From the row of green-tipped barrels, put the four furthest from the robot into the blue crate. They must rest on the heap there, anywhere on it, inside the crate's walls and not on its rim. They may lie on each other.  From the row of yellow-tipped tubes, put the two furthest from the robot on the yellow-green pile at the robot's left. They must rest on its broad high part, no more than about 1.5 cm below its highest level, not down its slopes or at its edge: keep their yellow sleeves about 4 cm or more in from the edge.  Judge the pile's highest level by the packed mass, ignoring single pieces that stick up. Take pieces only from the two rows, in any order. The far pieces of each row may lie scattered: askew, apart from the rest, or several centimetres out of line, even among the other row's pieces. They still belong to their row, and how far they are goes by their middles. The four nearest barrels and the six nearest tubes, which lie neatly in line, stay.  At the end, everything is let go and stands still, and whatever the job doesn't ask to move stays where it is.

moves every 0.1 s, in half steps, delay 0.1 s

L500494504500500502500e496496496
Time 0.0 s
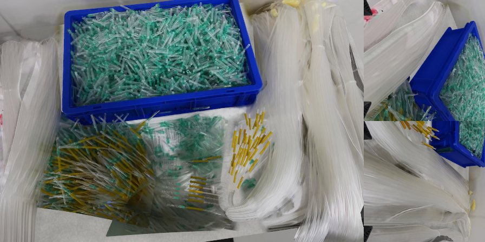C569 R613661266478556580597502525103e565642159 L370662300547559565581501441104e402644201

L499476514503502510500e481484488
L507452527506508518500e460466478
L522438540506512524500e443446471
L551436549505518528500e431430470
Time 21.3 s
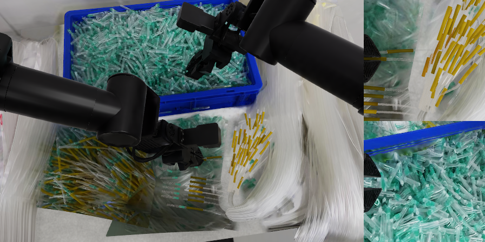C569 R504664349457590507518500598013e575581276 L511687293544590499500499400003e415579290

R496492474 L472492499
R496492474 L472492497
R498492474500498500500 L472492497
R498492474 L472492497
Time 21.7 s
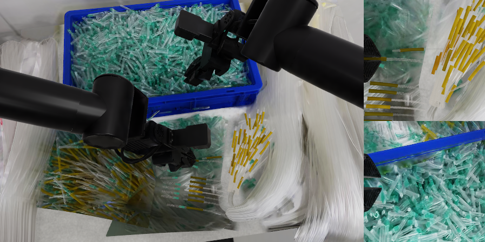C569 R503663344457590507516500599013e578580275 L506686292544590499500500400003e410578288

R498494476 L472492499
R496494476500498500500 L472492499
R496494474 L472492497
R496496474 L472492497
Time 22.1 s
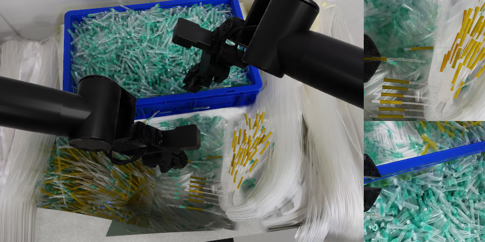C569 R502663338457590506514500599013e582579273 L500684291544590499500500400003e404577285

R498496474500498500500 L472492497
R498496474 L472490499
R498496476502498500500 L472492499
R496498476 L472492499
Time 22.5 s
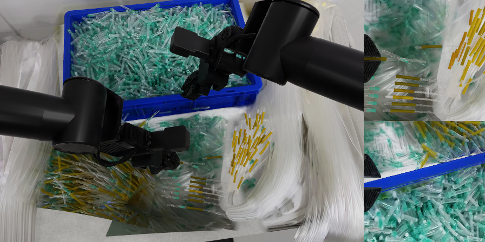C569 R501663333457590506513500599013e584578272 L494683290544590499500500400003e398576281

R496500474500498500500 L470492497
R498500474 L472490497
R498502474 L472490499
R498504474500498500500 L472492499
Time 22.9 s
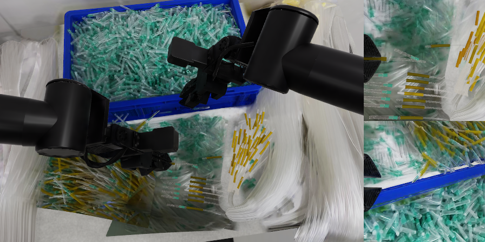C569 R500664328457590505512500599013e586578271 L489681289543590499500499400003e393575277

R496504474 L472492499
R498508476500498500500 L474492496
R498510474 L474492496
R498510474500498500500 L472492497
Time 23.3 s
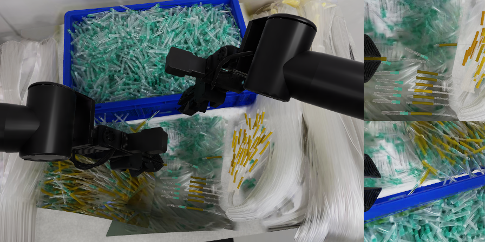C569 R499665322457590505510499600013e588579270 L483680288543590499499500400003e387575271

R498512474 L472492499
R498512474 L472492499
R498512474500498500500 L472492499
R498512476 L472492499
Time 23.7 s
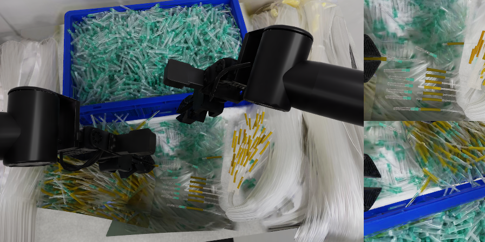C569 R498667318457590504508499600013e589580270 L478679287543590499499499400003e382576266

R498514476500498500500 L472492499
R498516474 L474492498
R498516474498498500500 L474494496
R500518476 L472494497
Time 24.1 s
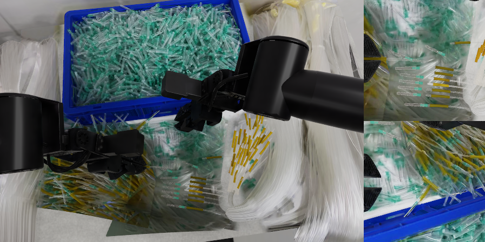C569 R497670313456590504507499600013e590581269 L472677286543590499499499400003e377578258

R500518478500498500500 L472494497
R498516476 L474492498
R496514476 L474494498
R498514474500498500500 L474494498
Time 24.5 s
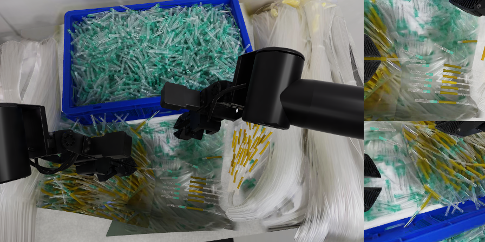C569 R496673308456590503505499600013e591583269 L465676285543590499499500400003e372582248

R500516474 L472494499
R498518476500498500500 L474494498
R498518476 L474496496
R498516476498498498500 L474496496
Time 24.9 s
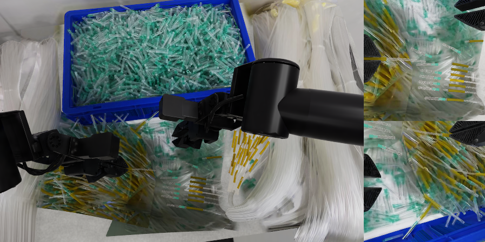C569 R495676303456590502503499600013e592585268 L459676284543590499499500400003e369588238

R498516474 L474496496
R498516476500498500500 L474496496
R497516472 L473498493500500500497
R498516474500498500500 L471498493
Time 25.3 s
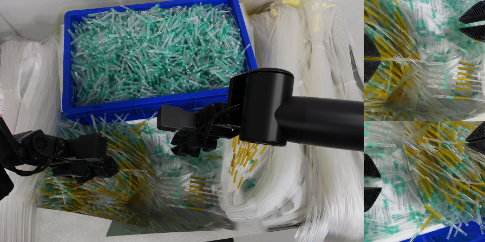C569 R494679298456590502502499600013e592587268 L454674283543590500499500400003e368594228

R498516474 L471498493
R498516474500498500500 L471500493
R498516474498496500500 L471500495
R498516476 L469500495
